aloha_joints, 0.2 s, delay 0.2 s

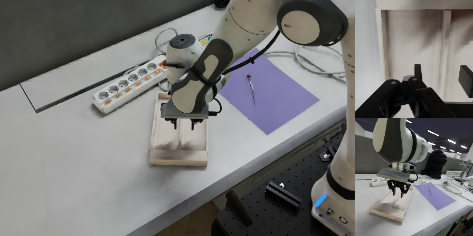R joints 29 23 -4 -135 6 158 57, 458 197 63, 0 -1 -100, 61 79 -1, 50. Camera -228 680 1115, 53 -35 -77, -56 -83 0
[0.504, 0.395, -0.078, -2.362, 0.101, 2.750, 0.989, 0.56]

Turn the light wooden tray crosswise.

[0.479, 0.478, -0.046, -2.317, 0.125, 2.794, 0.960, 0.57]
